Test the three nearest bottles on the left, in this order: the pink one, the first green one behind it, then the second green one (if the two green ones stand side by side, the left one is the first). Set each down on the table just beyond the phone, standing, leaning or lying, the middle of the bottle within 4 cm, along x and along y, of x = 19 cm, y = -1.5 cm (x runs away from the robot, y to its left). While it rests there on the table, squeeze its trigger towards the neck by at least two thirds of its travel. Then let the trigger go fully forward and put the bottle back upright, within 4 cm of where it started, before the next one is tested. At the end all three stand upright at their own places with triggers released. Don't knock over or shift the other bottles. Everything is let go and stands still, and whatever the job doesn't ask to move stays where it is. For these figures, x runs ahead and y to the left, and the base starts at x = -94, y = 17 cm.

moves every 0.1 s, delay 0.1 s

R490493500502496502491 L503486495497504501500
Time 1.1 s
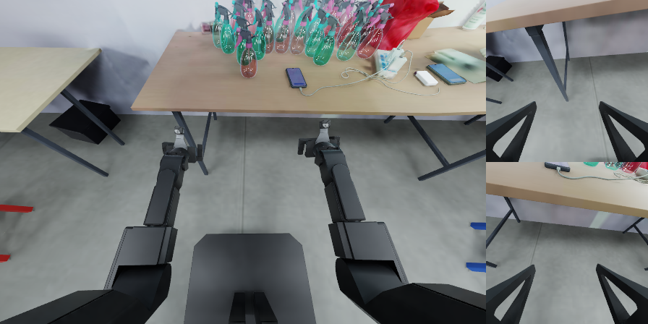C560 R575628352509551585599488497099e580607234 L442633349492555583599513501099e434607232

R478487500503491503491 L506473490494508501500
R481486499503492502495 L502466494499507501500
R480484498504492501489 L500463494500507503490
R477484497504490502489 L506466489496510502490
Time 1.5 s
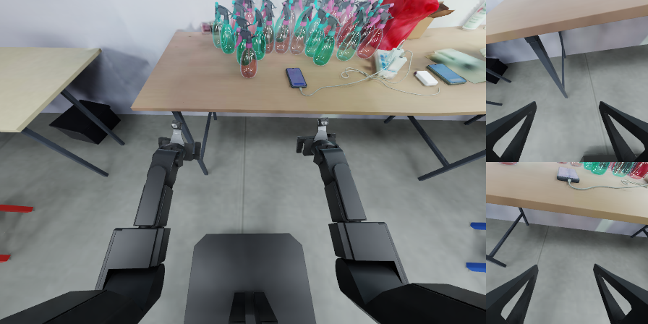C560 R569624353500548588600492504088e580607234 L443626346498561579599514491097e431606232

R473482496505488502493 L506457489497511502494
R482487497504492500500 L503466494499507502500
R482488496503492501488 L505464497500507502494
R476487496503490502488 L508463493496510502494
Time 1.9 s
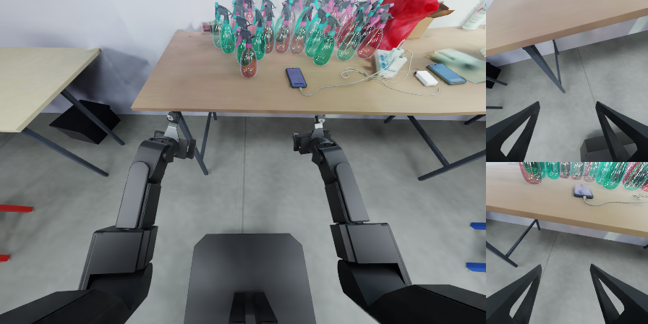C560 R561618353487543589599496516076e582607234 L446616342507568573597513478087e424604233

R473483496505489502493 L506454493498511503500
R481487497503492501500 L504463498501507502500
R481487497503492501488 L505466496500507502494
R477483498504489502488 L508467489495510502494
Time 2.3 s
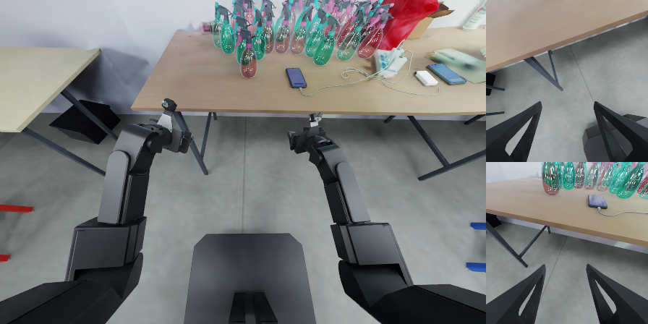C560 R551613352474538589596499528061e582607234 L449603338516574565593512464080e418600239

R472479498506488502493 L506456492497510503500
R482483501505492500500 L505465497500507502500e471479519
R481481502505492501489 L507469495499508502494e467475519
R476479501505490502489 L506470487495511504494
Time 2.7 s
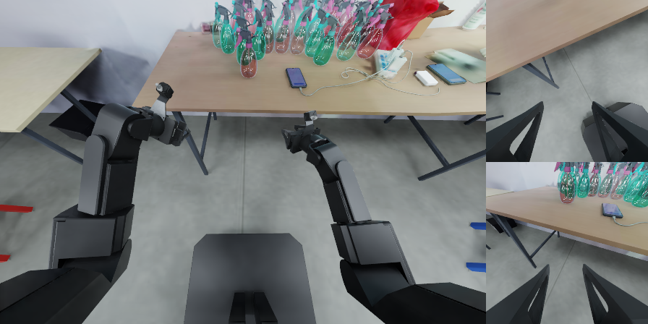C560 R543608351462532587592501540050e583606236 L451592334522579557587510452074e409593246

R472477501506489502493 L507458491497511503500
R481481501505492501500 L507468495500508502500e458456522
R481482500504492501488 L499473492499508507494e454446520
R477481499505490502488 L508472487494510503494
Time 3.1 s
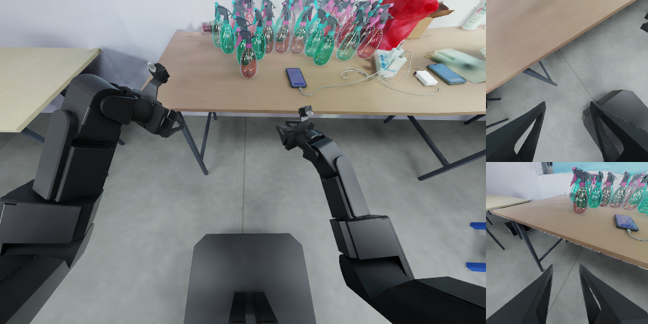C560 R536603351452527583587502549040e583606239 L452580332527582551582508443069e396579254

R472477500506488503493 L508462488496512505500
R481483501504492501500 L503471493499507503500e474449517
R482486501504492501489 L503476490497507504495e480452513
R475485499505489502489 L507475484493511503495
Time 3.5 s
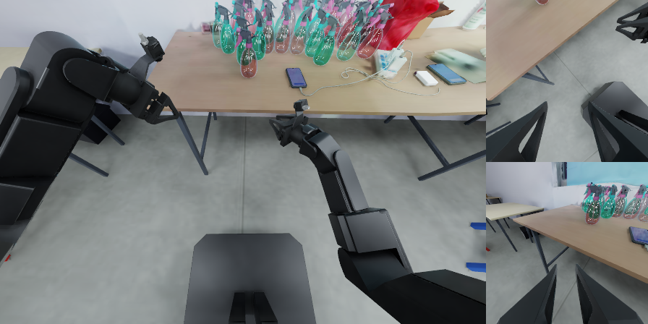C560 R527596350441519578580503560028e584605243 L455568328532585542574505433063e385559261

R471482501505488502493 L506462490497511504500
R469481502505487503490 L505463489496510503500e487439514
R464480500505486504490 L504467487494510504500e489438511
R471487501503489502486 L498480494497505504500
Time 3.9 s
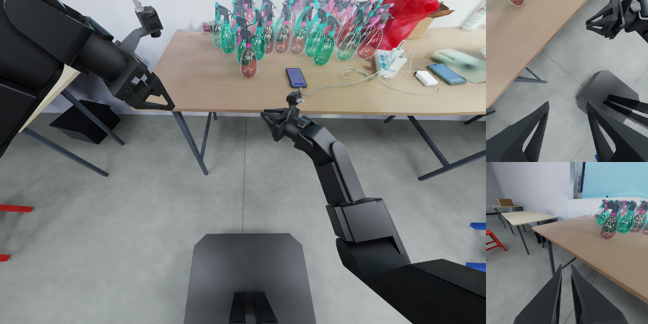C560 R516587349427509568569501573010e583604249 L459555323536589528562500421059e380541267

R481494501502493501493 L497495500
R486498501501496501500 L497507500e496485497
R487499500500496501500 L497507499e495480496
R486496500500496501500 L494502499499498502500
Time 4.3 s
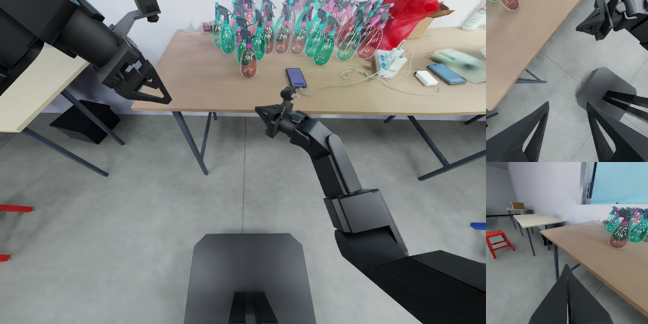C560 R511584349422505562562500578000e583602254 L460552322535590526559500419059e379531268

R486495501501496501500 L496501500
R486496500501496501500 Le497483498
R488498500 Le497477497
R491499500 L496500499
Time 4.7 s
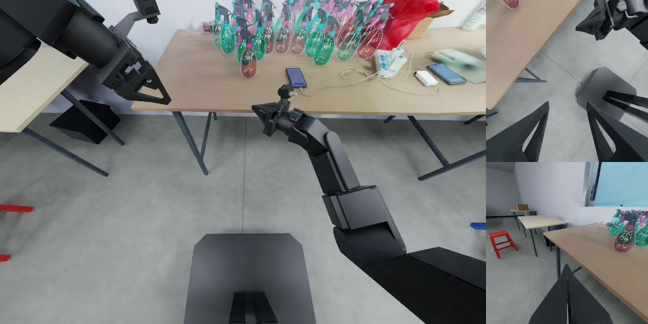C560 R509583349420504560560499580000e583602256 L459552322535590526560500420059e378527267

R492499500
R493499500 L502501499
R493500500 L502502499
R494500500
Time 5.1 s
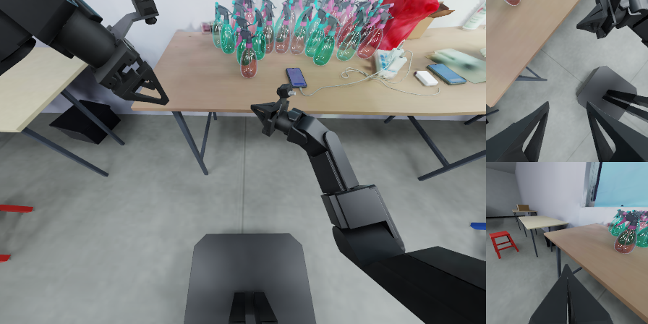C560 R507582349419503559559500581000e582602256 L459552322534590526560500420059e377524267

R497501500
hold
hold
hold
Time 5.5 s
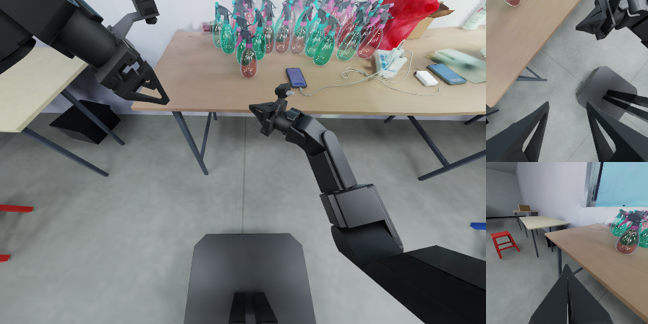C560 R507582349419504559559500581000e582602257 L459552322534590526560500420059e377523267

hold
B505501498
B510502495
B515503493
B518504493
B520505492
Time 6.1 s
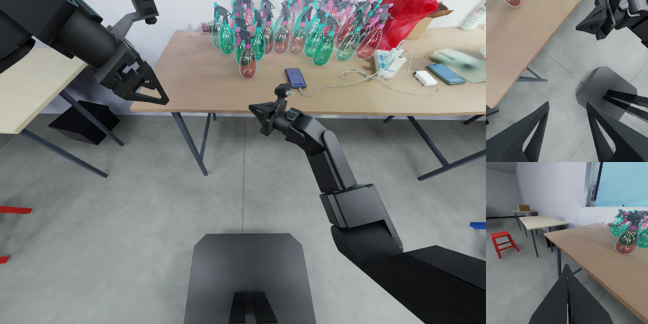C560 R507582350419504559559500581000e581602257 L459552323534590526560500420059e377523267

B520505492
B520506492
B520506492
B520506492
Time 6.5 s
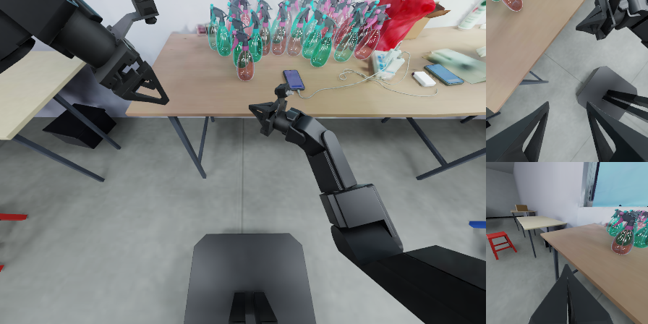C560 R504578352418504557557500582000e580598261 L456548324534590527561500421059e376519268

B521505492
B521505492
B521505492
B520505492
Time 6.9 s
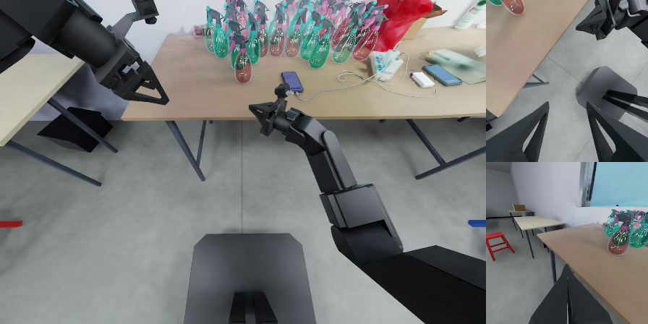C560 R504580351418504557557500582000e581600259 L457550323534590527561500421059e376521266

B520505492
B520505492
B520505492
B520506492
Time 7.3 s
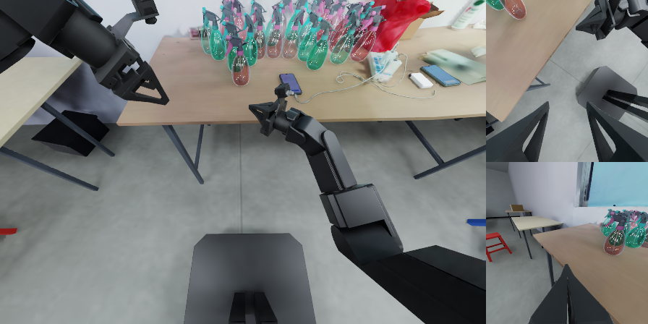C560 R506582347419504559559500581000e581601254 L458552320534590526560500420059e376523264

B520506492
B520506491
B520506491
B520505492
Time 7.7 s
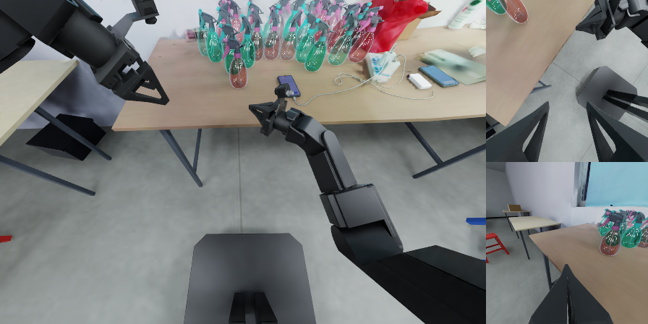C559 R507577350419504558558500582000e583596259 L459547323534590527561500421059e378518267

B520505492
B520505492
B520505492
B520506492
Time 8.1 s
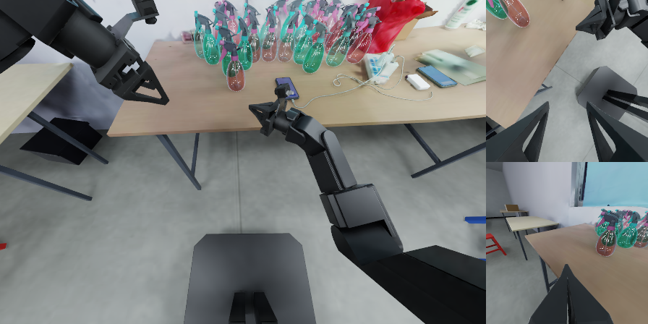C559 R503583350419504558558500581000e578602258 L455552323534590526561500420059e374523267

B521506492
B521506492
B521505492
B520505492
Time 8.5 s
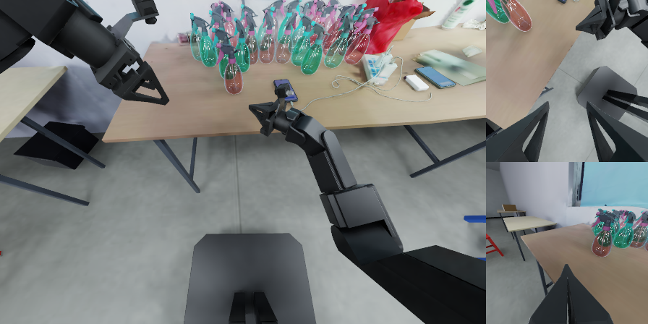C560 R504583349418504557557500582000e581602258 L457553321534590527562500421059e376524264

B520505492
B520505491
B520506491
B520506492
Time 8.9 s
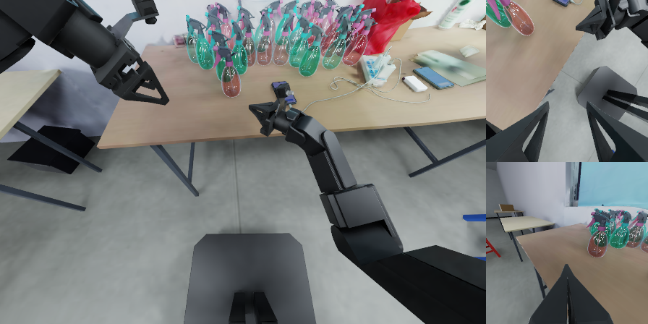C560 R505582350419504558558500581000e580601258 L457551322534590526561500421059e376523266

B520506492
B520506492
B520505492
B520505492
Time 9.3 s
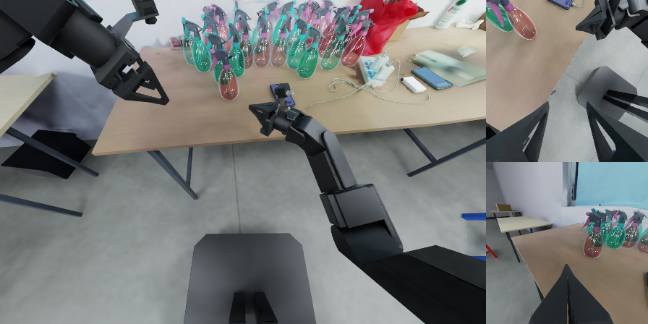C560 R505581347419504559559500581000e581600255 L458550320534590526560500420059e376521265

B520505492
B520505492
B520506492
B520506492
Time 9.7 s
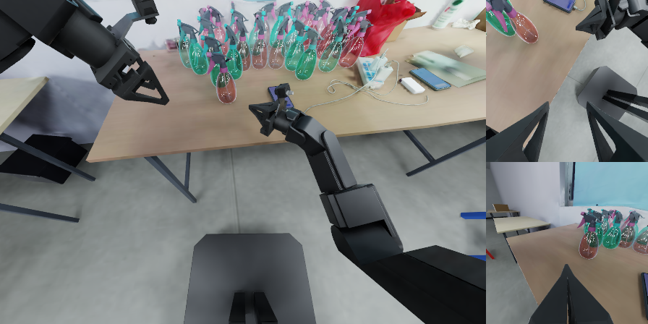C559 R502577346419504558558500581000e578597254 L455547319534590526561500420059e373518263

B520506492
B520506492
B520505492
B520505492
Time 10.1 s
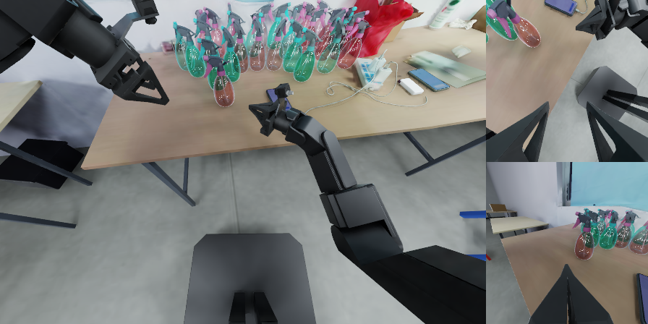C560 R504582350419504559559500581000e579601257 L456552323534590526560500420059e374523267

B520505492
B520505492
B520506491
B520506491
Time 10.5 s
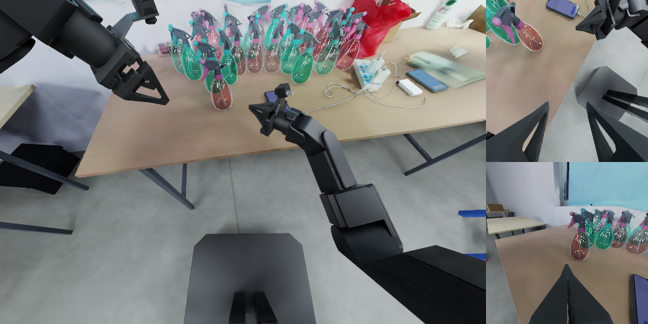C560 R505582348419504559559500581000e580601255 L458551321534590526560500420059e376523266

B520506491
B520506492
B520506492
B520505492
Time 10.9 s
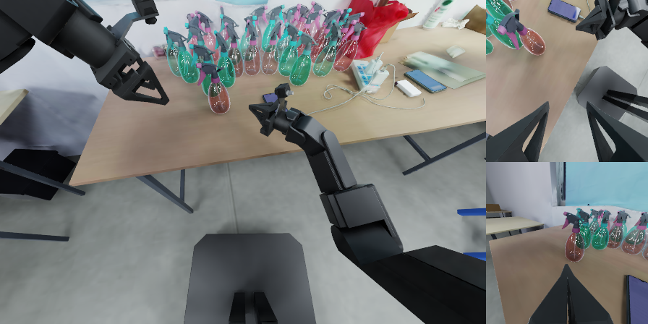C559 R503581349419504558558500581000e579600257 L456550322534590526560500420059e374521267

B520505492
B520505492
B520505492
B520505492
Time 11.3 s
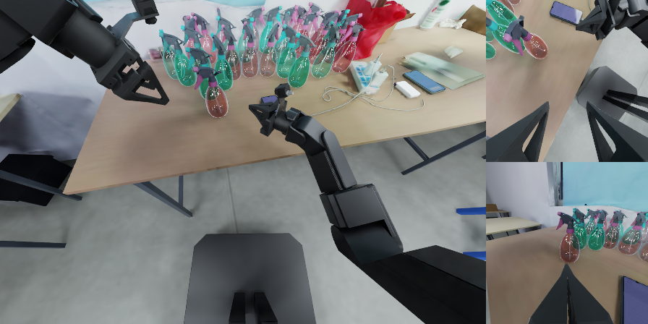C560 R503581348418504558558500582000e579600257 L456550321534590527561500421059e375522264

B520505492
B520505492
B520505492
B520505492
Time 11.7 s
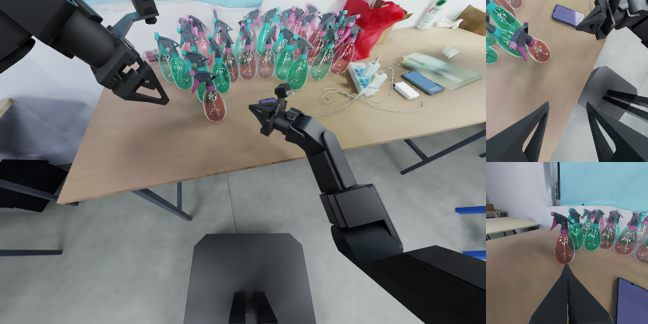C560 R505579350419504559559500581000e580598258 L457548323534590526560500420059e375519268

B520505492
B520505492
B520505492
B520505492
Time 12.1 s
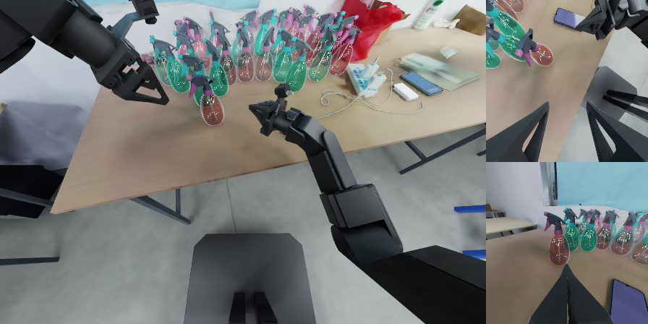C560 R503583349419504558558500581000e579602258 L456552322534590526561500420059e374523266

B520505492
B521505492
B521505492
B521504492
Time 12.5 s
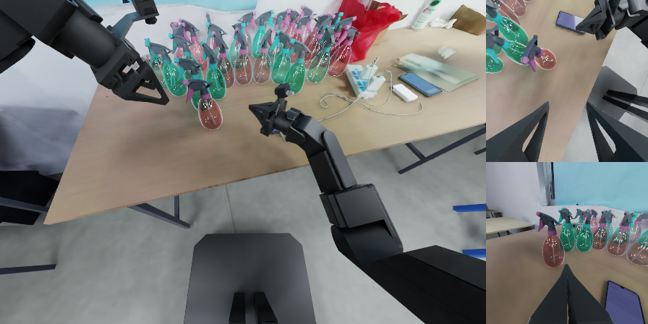C559 R499580346419504558558500581000e575599254 L452550319534590526561500421059e371521263

B520504492
B520504492
B520504492
B520504491
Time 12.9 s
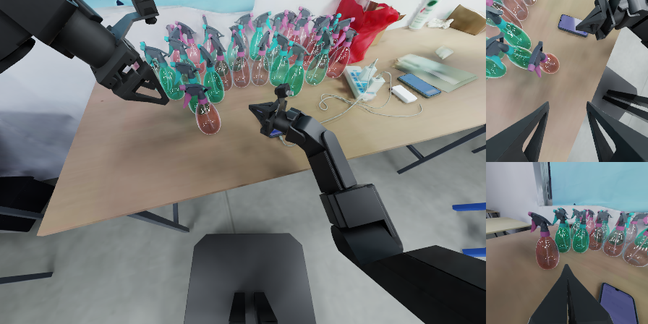C560 R507581349419504558558500581000e582600257 L459551322534590526561500421059e378522266

B521503491
B521503492
B521503492
B521503492
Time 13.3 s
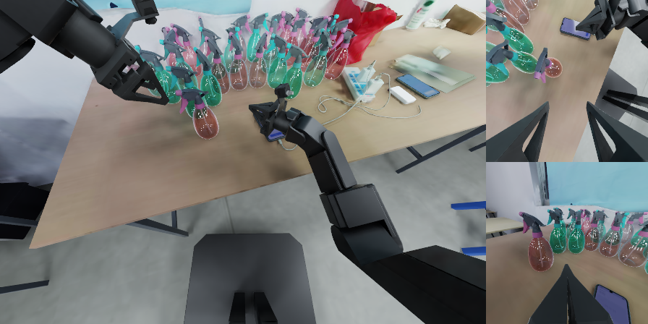C560 R504581347419504558558500581000e580601256 L457551320534590526561500421059e376522264

B520503492
B520503492
B520504492
B520504492
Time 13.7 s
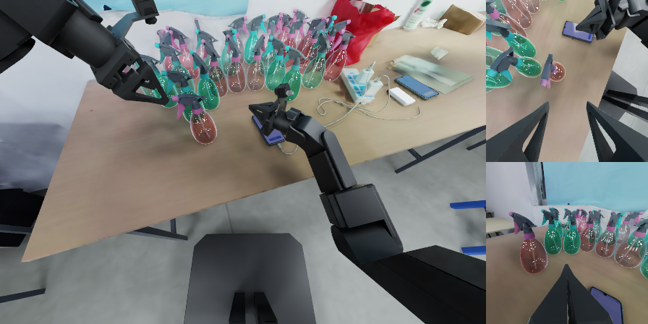C560 R506579349419504558558500582000e582599257 L459549321534590527561500421059e378520265

B521504492
B521503492
B521503492
B521503492
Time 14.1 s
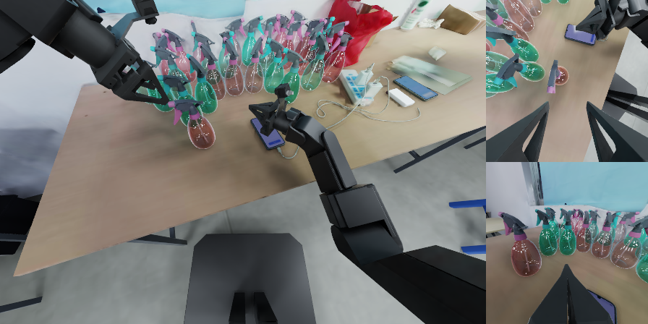C560 R503581350419504558558500581000e578601258 L455551323534590526561500421059e374522267

B521503492
B521504492
B520504492
B520504491
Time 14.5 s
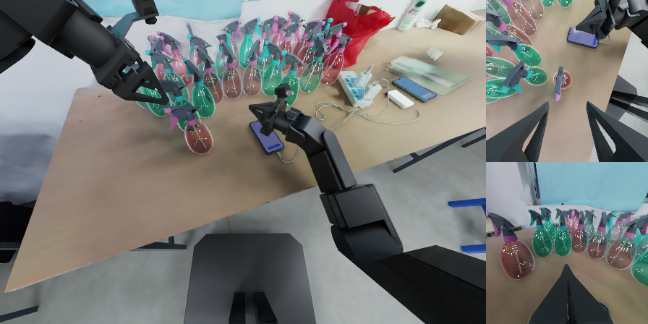C560 R502583349419504558558500581000e577602257 L454552322534590526561500421059e373523266

B520503492
B520503492
B521503492
B521503492
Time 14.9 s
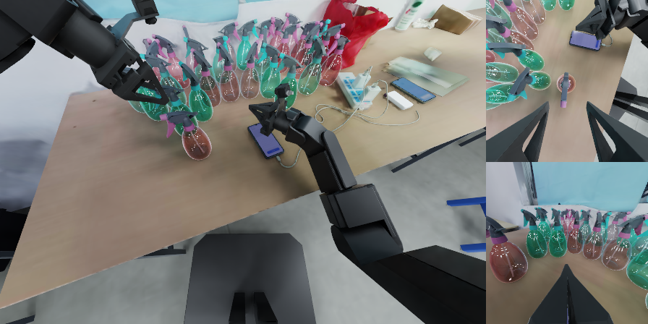C560 R507578350419504558558500581000e582597258 L459547322534590526561500421059e378518266

B516503494
B511502496
B506501498
hold
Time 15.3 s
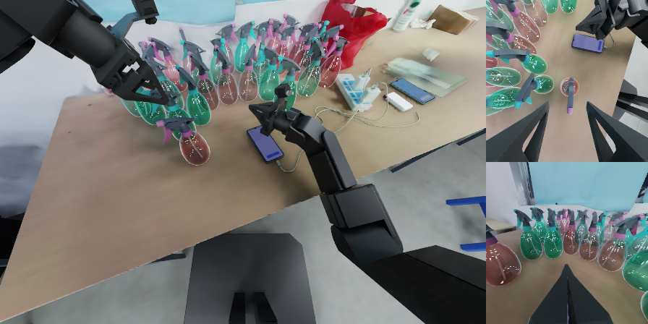C560 R500581348418504557557500582000e576600257 L453550320534590527561500421059e372522264

hold
hold
L498508494500503501500
L496516489500506501500
L495528490499504501506
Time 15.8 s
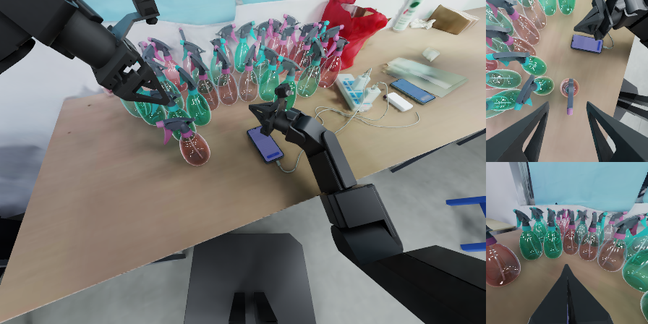C560 R500581348418504557557500582000e576600257 L453551319535590527558501419059e372522263

L494536493498501501506e496501491
L497532494497501501500e498499496
L494525496498500503500
L496518500
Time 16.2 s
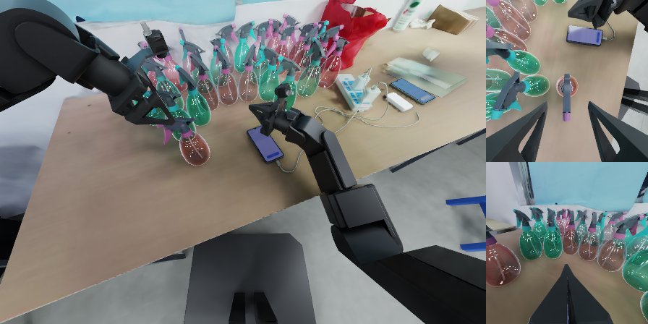C560 R500581348418504557557500582000e576600257 L453561317536590525556501417064e371522261

L497518499
L496519498
L496515498
L496514499498499501469
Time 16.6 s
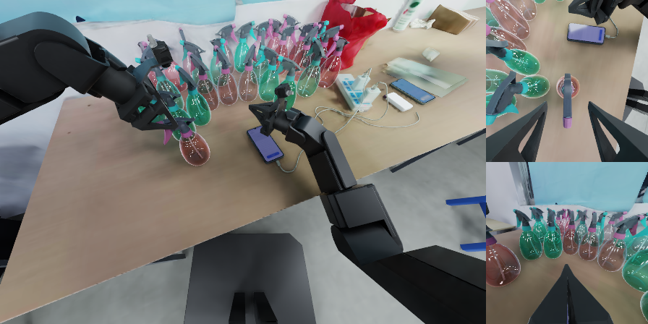C560 R500581348418504557557500582000e576600257 L453565317536590525555501417064e371523261

L496514500499498501469
L496515500499498501481e499499499
L496515498e499499499
L494512499
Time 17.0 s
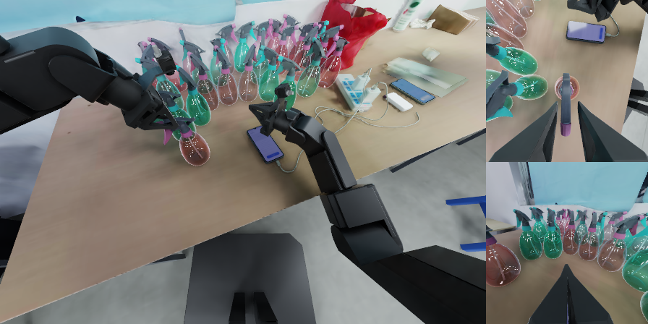C560 R500581348418504557557500582000e576600257 L454569317536590524555501417031e371523261

L494504503500499501484
L495504502500499501484
L494504502500498501492
L495504502
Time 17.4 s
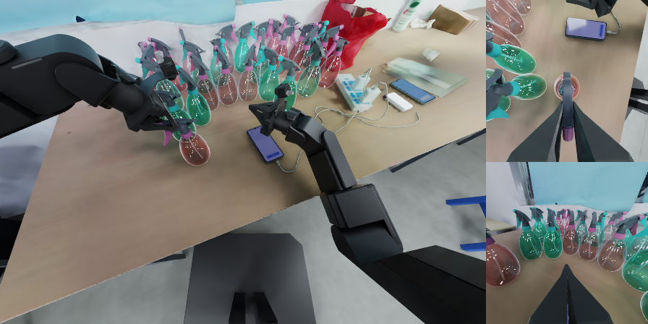C560 R500581348418504557557500582000e576600257 L453570316536590524555501416015e371523261

L495504502
L495504502
L496503501499499500484
L496502501499499500484
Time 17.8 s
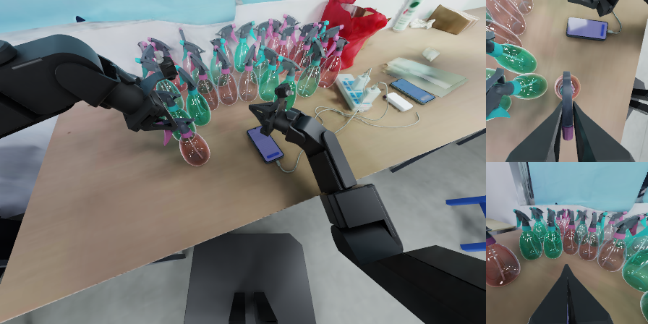C560 R500581348418504557557500582000e576600257 L453570317535590525555501417014e371523261

L498502501499499500488
L499502500499499500488
L499502500499500500489
hold
hold
